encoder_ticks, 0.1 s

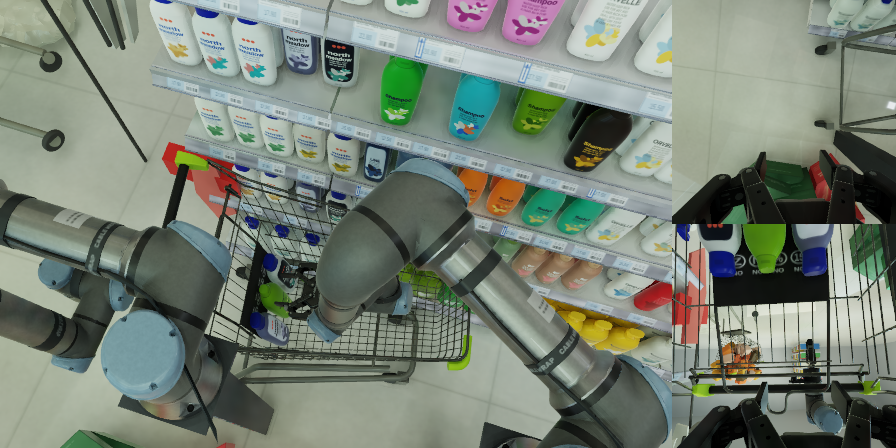R joints -28 -170 -96 -116 -124 -12, 278 246 -329, -13 94 -31, -99 -13 2, 71. L joints 0 -177 -116 23 88 81, 140 684 -441, 3 1 -100, 16 -99 0, 62. Camera -52 2 1022, 37 11 -92, 29 -96 0
1727,113,958,728,639,1913,71,2050,39,733,2304,3050,2967,62

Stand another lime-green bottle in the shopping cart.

1722,276,757,830,764,1973,70,2050,39,733,2304,3050,2967,62
